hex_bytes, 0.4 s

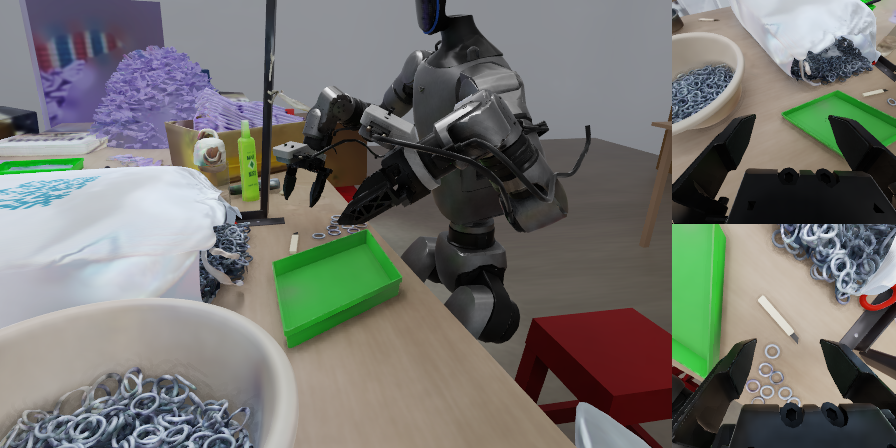R -77 313 964, -27 92 -29, -76 -1 65, 70. L 22 188 550, -78 58 21, 24 -2 97, 82. Camera 406, 0 36 93, 100 0 0

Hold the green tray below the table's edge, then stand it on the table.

95366C90E7DA79B86245B800800800800800800000
